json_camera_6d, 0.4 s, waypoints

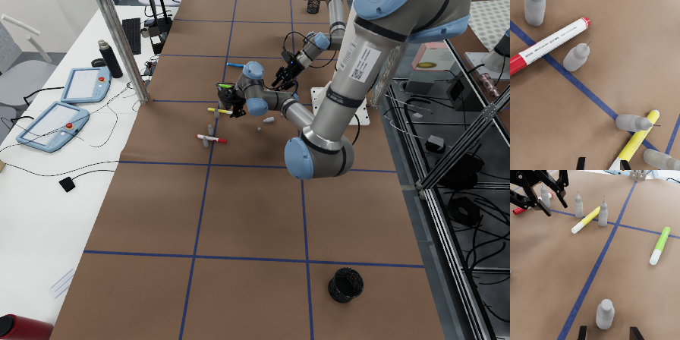R 104 -417 1454, -67 58 46, -30 -78 55, 47. L -116 -274 1350, -37 33 87, -50 -86 11, 39. Camera 1006, 0 -57 -82
{"right": {"position": [0.104, -0.417, 1.454], "rotation": [-0.678, -0.233, -0.697, -0.297, -0.780, 0.551], "gripper": 0.047}, "left": {"position": [-0.116, -0.274, 1.350], "rotation": [-0.786, 0.391, -0.480, -0.496, -0.861, 0.112], "gripper": 0.039}}

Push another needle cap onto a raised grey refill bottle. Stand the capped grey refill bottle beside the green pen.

{"right": {"position": [0.103, -0.417, 1.454], "rotation": [-0.678, -0.233, -0.697, -0.297, -0.780, 0.550], "gripper": 0.047}, "left": {"position": [-0.053, -0.249, 1.341], "rotation": [-0.378, 0.779, -0.501, -0.903, -0.430, 0.012], "gripper": 0.040}}
